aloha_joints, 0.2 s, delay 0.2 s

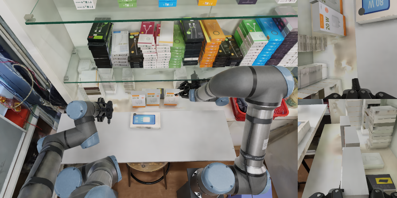R joints -92 -130 -113 -23 152 -86, 562 -220 156, 6 88 -47, 100 -7 -1, 32. L joints -72 -65 -152 -28 73 109, 381 210 263, 48 -14 -87, -87 5 -49, 0. Camera -114 -28 1127, 54 -1 -84, -3 -100 -1
[-1.251, -1.127, -2.650, -0.497, 1.280, 1.905, 0.00, -1.608, -2.270, -1.970, -0.408, 2.649, -1.494, 0.37]

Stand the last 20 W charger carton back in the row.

[-1.251, -1.127, -2.650, -0.497, 1.280, 1.905, 0.00, -1.585, -2.296, -1.953, -0.437, 2.650, -1.538, 0.00]
